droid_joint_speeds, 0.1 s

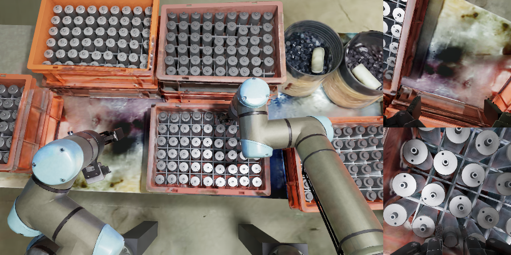R joints 96 -78 112 -128 -89 -15, 515 -115 101, 6 3 -100, -37 93 0, 24. L joints 58 -117 125 -111 -75 -48, 404 296 264, 33 12 -94, -33 94 0, 88. Camera 268 11 1013, 22 3 -97, 2 -100 -2

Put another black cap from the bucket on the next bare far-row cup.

[0.00, -0.02, -0.05, 0.10, 0.00, 0.00, 0.64, 0.00, 0.00, 0.00, 0.00, 0.00, 0.00, 0.01]
